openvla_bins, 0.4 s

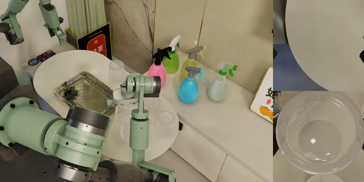R -51 49 1273, -9 21 97, 99 -12 12, 68. L -381 -246 1490, 6 65 75, 67 53 -51, 75. Camera 1044, 0 -69 -72

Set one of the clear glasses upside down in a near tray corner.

71 93 134 127 117 116 196 203 147 101 146 153 124 255
